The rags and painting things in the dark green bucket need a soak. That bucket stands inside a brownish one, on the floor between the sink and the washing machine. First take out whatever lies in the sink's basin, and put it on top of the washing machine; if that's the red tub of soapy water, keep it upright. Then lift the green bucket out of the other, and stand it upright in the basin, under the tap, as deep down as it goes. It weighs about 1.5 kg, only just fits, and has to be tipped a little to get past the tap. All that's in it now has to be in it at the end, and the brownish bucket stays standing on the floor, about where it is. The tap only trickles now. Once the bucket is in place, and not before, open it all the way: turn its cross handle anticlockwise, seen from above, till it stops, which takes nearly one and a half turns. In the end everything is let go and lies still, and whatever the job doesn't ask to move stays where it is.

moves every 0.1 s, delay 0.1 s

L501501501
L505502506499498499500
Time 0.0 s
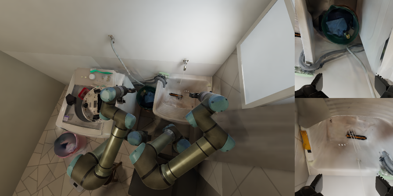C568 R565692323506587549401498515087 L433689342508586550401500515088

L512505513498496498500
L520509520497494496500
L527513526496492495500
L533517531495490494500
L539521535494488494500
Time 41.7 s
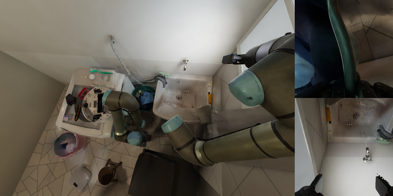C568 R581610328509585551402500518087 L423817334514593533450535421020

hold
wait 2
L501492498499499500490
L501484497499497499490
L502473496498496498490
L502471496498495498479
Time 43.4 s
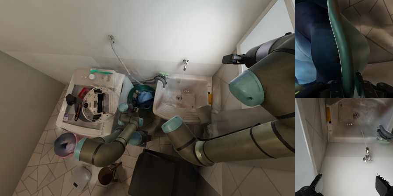C568 R581610328509585551402500518087 L425785329514596525464528411026

L501467500498499500490
L501467500
L501467499498499500490
L501467500
L501464499498499501490
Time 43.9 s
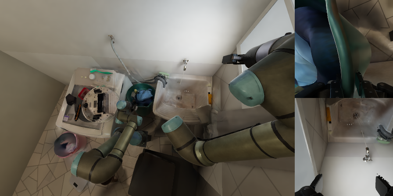C568 R581610328509585551402500518087 L426770329513597521464525410027

L500463498
L499454498499501501490
L498449498500503501490
L498442498500503501490
L498442497500503501490
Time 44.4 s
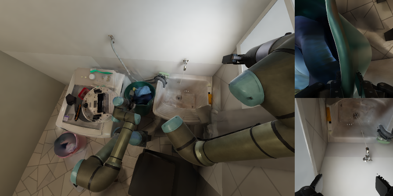C568 R581610328509585551402500518087 L425750327512597520462523410028

L498440497499503501490
L498441496499504502490
L499441497500504501490
L499441497501505501490
L499441498502506501490
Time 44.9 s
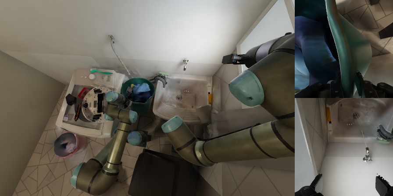C568 R581610328509585551402500518087 L425724326511598518457521412028

L500441497502506501490
L500441498502507501490
L501441498502507500490
L503442498502509500490
L504442498502509500490
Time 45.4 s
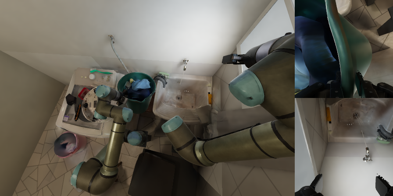C568 R581610328509585551402500518087 L425698325512597519447523418028

L509443499502513500490
L513445500502515500490
L518453500501517499490
L518458500501517499490
L516468500500514499490
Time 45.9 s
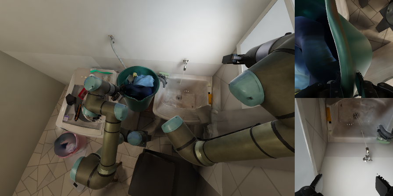C568 R581610328509585551402500518087 L431675325517597518430525433028

L513473500501512500490
L507487500500506500490
L503494500501503500490
hold
hold
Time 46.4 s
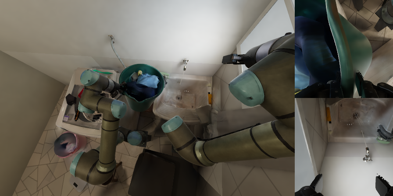C568 R581610328509585551402500518087 L434669325519597517424526441028

hold
hold
L509502507501503500490
L532509525503512500490
L567520546506524500490
L602532557509534500490
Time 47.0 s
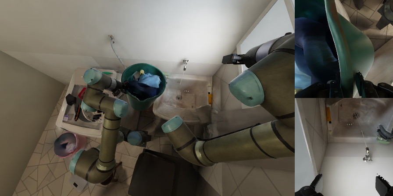C568 R581610328509585551402500518087 L444671332522596518417528452030

L630541551510540500470
L642545534511542499469
L594533514506527500470
L585527502507524499470
L575525494506521500474
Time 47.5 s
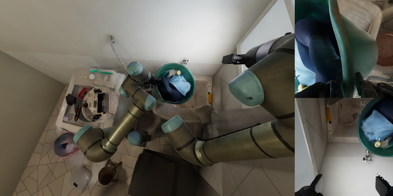C568 R581610328509585551402500518087 L492686346532593518405533502013

L500500500500500500488
L500500500500500500490
L441488506494483502486
L467496502496491502490
L500501500500500501492
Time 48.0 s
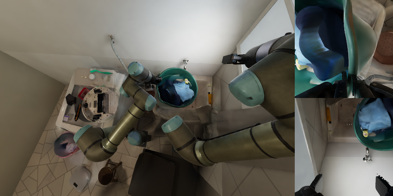C568 R581610328509585551402500518087 L492685347533593518406534501009

L499502500500500501492
L498502500500500501492
L499502500
L498502500
L498502500
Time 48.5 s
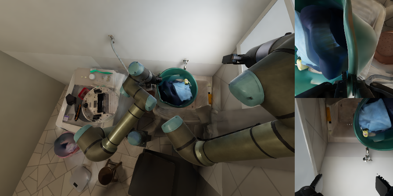C568 R581610328509585551402500518087 L493684347533593518406533502009

R501502501 L498502501
R503508504 L498502500
R505518509498499500500 L498502500
R506530514496498501500 L499502500
R506540518494497501500 L499502500
R506551521493497501500 L498502500
R503560522493497501500 L498502500
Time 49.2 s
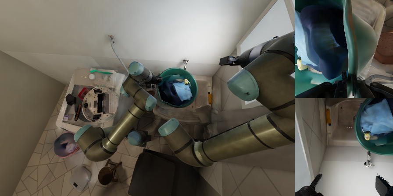C568 R584624334507588546401500515087 L493684347533593518406533502009

R499569523492497501500 L498502500
R494576522492496500500 L498502500
R489581520491496499500 L498502501
R485585516492496499500 L498502500
R481585512492496499500 L498502500
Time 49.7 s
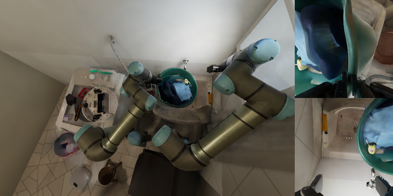C568 R582659344504594534400501510087 L493684347533593518406533502009

R478583508492496499500 L498502500
R477576504493496499500 L498502500
R478568500494497499500 L498502500
R481557497495497498500 L498502500
R484543496496498498500 L498502500
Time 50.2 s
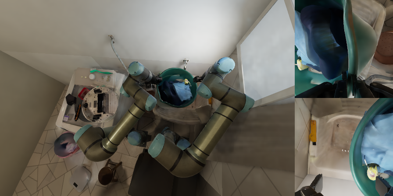C568 R572693345504597525400503504087 L493684347533593518406533502009

R490527497498498499500 L498502500
R495511499 L498502500
R499503500 L498502500
L498502500
L498502500
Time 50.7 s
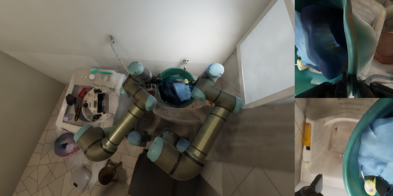C568 R569699345505597523400504502087 L493684347533593518406533502009

L498502500
L498502500
L498502500
L498502500
L498502500
R501506499499501502460 L498502500
R501512498497501505460 L498502500
R501517497496501507460 L498502500
R501517498496500508474 L498502500
R502516498497500507491 L498502500
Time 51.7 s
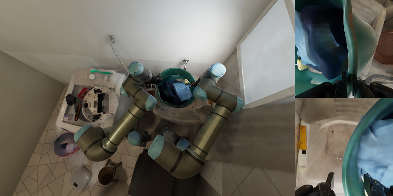C568 R570704344498598520400497503046 L493684347533593518406533502009

R502514498498500506500 L498502500
R500512499498500504500 L498502500
R497512500499500504500 L498502500
R496513500498500504500 L498502500
R496512499499500504500 L498502500
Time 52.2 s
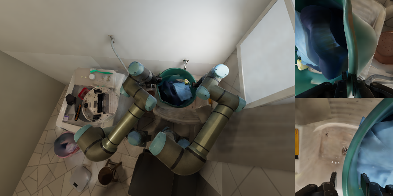C568 R569710343490598517401490503043 L493684347533593518406533502009

R498510500498500503500 L498502500
R498510500499500503500 L498502500
R498508500 L498502500
R497507500499499502500 L498502500
R497506500 L498502500
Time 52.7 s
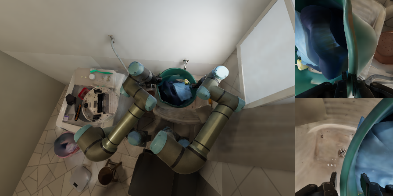C568 R568713343487598516401486503043 L493684347533593518406533502009

R497506500499499502500 L498502500
R498505500 L498502500
R498505500 L498502500
R498505500499500502500 L498502500
R498504500 L498502500
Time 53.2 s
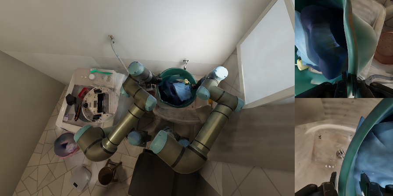C568 R567716343485598515401484502043 L493684347533593518406533502009

R498504500 L498502500
R499503501 L498502500
R499503501 L498502500
R499503500500500501500 L498502500
R499504500 L498502500
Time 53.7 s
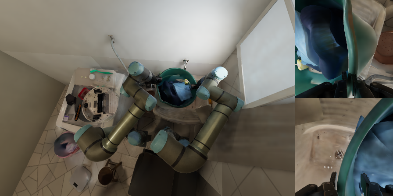C568 R567717343483598514402483503043 L493684347533593518406533502009

R499503500 L498502500
R499503500 L498502500
R499503500499500501500 L498502500
R498504500 L498502500
R498503501 L498502500
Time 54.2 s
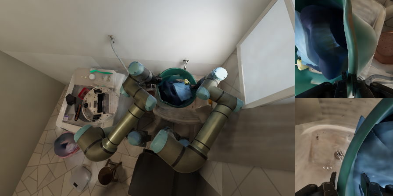C568 R566718343482597514402482503043 L493684347533593518406533502009

R498503501500500501500 L498502500
R499502500 L498502500
R499502500500500501460 L498502500
R500501500500500501460 L498502500
R500501500500500501460 L498502500
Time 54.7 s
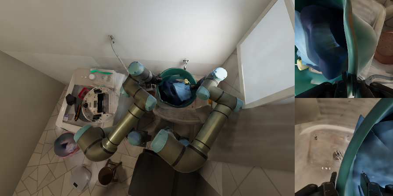C568 R566719344481597514402481503025 L493684347533593518406533502009

R500501500500499500474 L498502500
R498501500499499500483 L499502500
R498501500499499500483 L499502500
R498501500499500501483
R498501500
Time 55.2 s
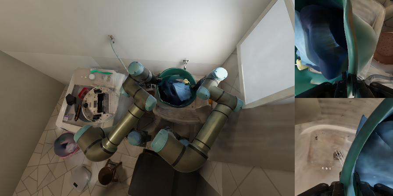C568 R567719343481597514402481502017 L492685347533593518406533502009

R498501500
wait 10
L500501500499500500537
L500501500499500500537
L500502500500500500537
L500501500500500500526
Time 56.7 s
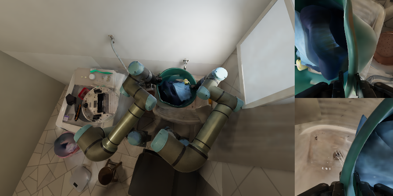C568 R566719343481597514402481502017 L492685347533593518406533501032

L500501500500500500514
hold
hold
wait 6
L498504499498500506500
L497508499497500511500
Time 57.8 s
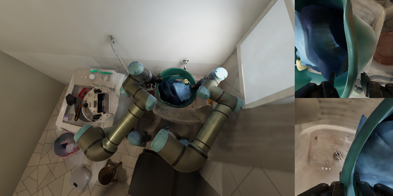C568 R566719343481597514402481502017 L492685347532593517405532501046

L498509499496501513500
L498508499496501511500
L498507499496501510500
L498507499496501510500
L499506499497501509500
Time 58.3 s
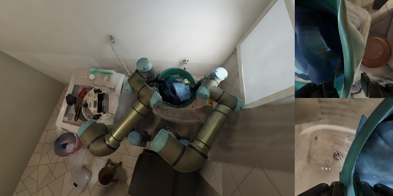C568 R566719343481597514402481502017 L491689346514598511401514501046

L499505499497501508500
L499505499498500508500
L499505500498500507500
L499504500498500507500
L499504500498501506500
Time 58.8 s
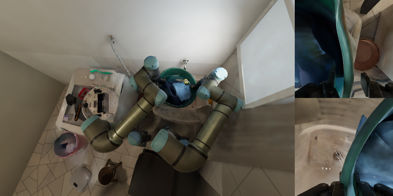C568 R566719343481597514402481502017 L490692346503600507400502501046

L499503499498501505500
L499503499499501504500
L500502500499500503500
L500502500499500504500
L500502500499500504500
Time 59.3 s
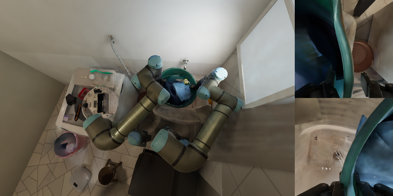C568 R566719343481597514402481502017 L490693345496600504400496502046

L499502499499501504500
L499502500499501504500
L499502500498500504500
L500502500499500504500
L500503500499500504500
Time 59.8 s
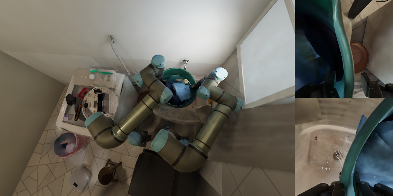C568 R566719343481597514402481502017 L489694345490599502401490503046

L500502500499501504500
L500502500498500504500
L500501499
hold
hold
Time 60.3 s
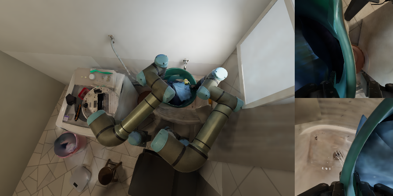C568 R566719343481597514402481502017 L489695345485599500401485503046

hold
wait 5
L500500500500500500460
L500500500500500500460
L500500500500500500460
L500500500500500500471
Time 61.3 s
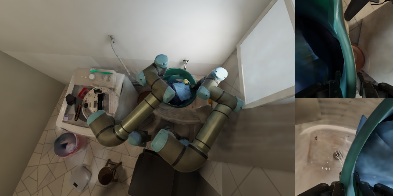C568 R566719343481597514402481502017 L489695345485599501401485503015

L499500500500500500486
L498500501500500501493
L498500501500500501493
L498500501500500501493
L498500500
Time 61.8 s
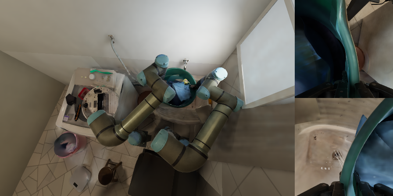C568 R566719344480597514402480502017 L490695345485599501401485503008

L498500500
L498500500
L498500500
L498500500
L498500500
L498500500
L498500500
L498500500
L498500500
L498500500
L498500500
R504495499500500499490 L500498500501501499493
R507490498501501498490 L502496500501501498493
R509486497501501497490 L504495500501501497493
R508488498 L504495500
R510490498501501497490 L506498500501501496493
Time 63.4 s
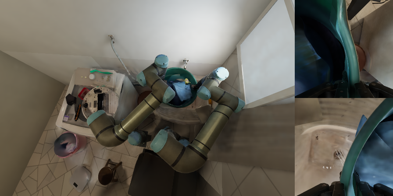C568 R568716343483597515402482503016 L491694345487599502401487504007

R513491498502502496490 L508502501502502495493
R516490497503502494490 L510505501503503493494
R516490497502502494490 L510505501503502494493
R511494498501502496490 L507503500502502496493
R512496498501502497490 L507505501502501496493
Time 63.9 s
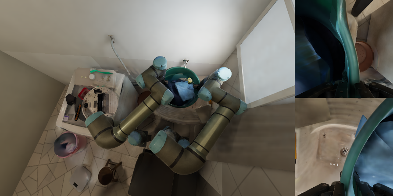C568 R573712342489598518401488505015 L495696345495600505400495506007

R512496498502502496490 L508507501502502495493
R516495497503502494490 L511511502502502493493
R515495497503502494490 L510510502502503494493
R513498498503502495490 L509512502502502494493
R511500499503502496490 L507512502503502495493
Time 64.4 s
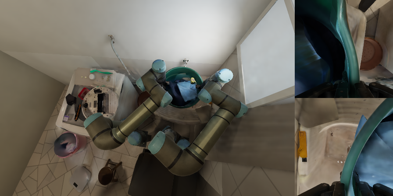C568 R578710341496598521400494507015 L499701346504600508400503509007

R511502499503502495490 L506514502503502495493
R510501499503502495490 L506513502503502495493
R510502499502502495490 L506513502503502495493
R509502499502502496490 L506513503502501496493
R509503499502502496490 L505513503502501496493
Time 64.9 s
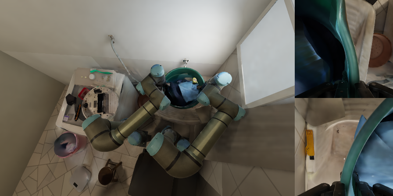C568 R581712340502597525400500509014 L502708347511599512401510512008

R508504499503502496490 L505513503502501496493
R508504500503501496490 L504514503503501496493
R508503500503501496490 L504512503503501496493
R507502500502501497490 L504511503502501496493
R506501499501502498490 L502507502501501498493
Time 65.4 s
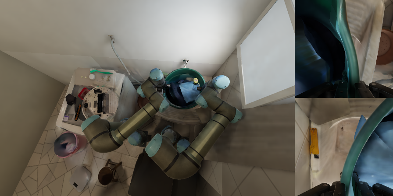C568 R583714340507595529401504511014 L505714348517597515402515514007

R505502500501501498490 L501506502501501498493
R505503500 L501507502
R505505500501501498490 L501508503
R504504500 L501507503501501499493
R504504500501502498490 L500507503
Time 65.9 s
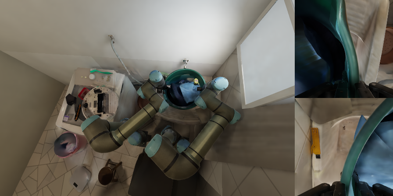C568 R584716340508595530401505512014 L505718349519597516403516515008

R504503500 L501506502
R504503500 L500505502
R504502500 L500505502500500499493
R504502500500501498490 L500505502
R504502500 L500504502
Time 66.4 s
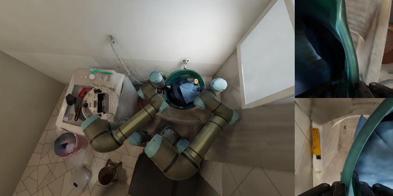C568 R584718340510595530401506513013 L506720349520597516403518516007

R504501500 L500503502501500499493
R504501500 L500503501
R503501500 L500503501
R504501500 L500502501
R504501500501501498490 L500501502
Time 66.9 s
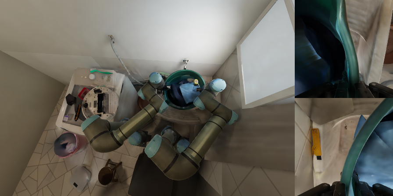C568 R585719340511595530401507513013 L506722350521596517403518516007

R504501500 L500502502
R504501500 L500502502501501500493
R503500500 L499502502
R503501500 L499502501
R503500500 L499502502
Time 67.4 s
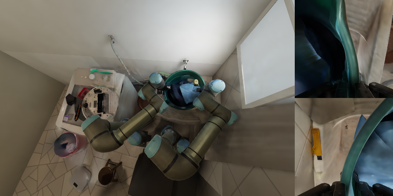C568 R585720340512594531401508513014 L506723350521596517403518517008

R503500500 L500502502
R503500500 L500502502500500499493
R503501500 L499502502
R503500500 L499501501
R503500501
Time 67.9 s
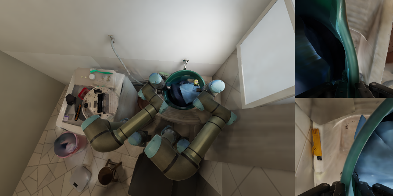C568 R585720340512594531401508514013 L507724350522596517403519517008

R504499501
R504499501
R504498500
R504498500
R503498500
R503498500
R503504501 L500505502
R503509502 L500511503
R502514503 L500516504
R502515503 L499516504
R501515503 L499517503
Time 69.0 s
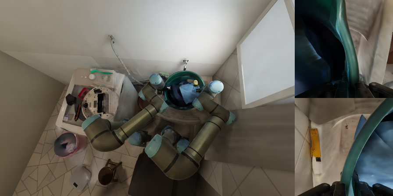C568 R585725341512594531401508514013 L507729351522596517403519517007

R501515504499500500490 L500516503499500500493
R501512503 L500513503
R502512504 L501512505
R502512505 L501513505499500500493
R503514507499500500490 L501515507
